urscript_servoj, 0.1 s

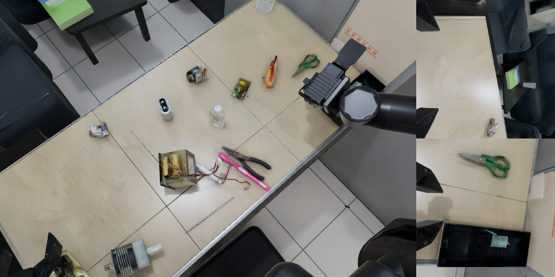R joints 74 -88 -55 -123 -146 -27 -79, 354 -526 83, 9 -42 -90, -98 -22 1, 41. L joints -2 11 18 -135 -29 72 -61, 475 348 113, 78 -19 -60, -24 -97 0, 103. Camera 212 -8 904, 26 -19 -95, -59 -81 0
servoj([1.2833, -1.5276, -0.9528, -2.1544, -2.5435, -0.4628, -1.3757]) # right
rq_move(153) # right
servoj([-0.0277, 0.1846, 0.3212, -2.3583, -0.5097, 1.2646, -1.0586]) # left
rq_move(0) # left

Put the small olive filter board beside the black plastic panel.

servoj([1.2661, -1.6832, -0.9710, -2.0457, -2.6814, -0.4162, -1.3173]) # right
rq_move(151) # right
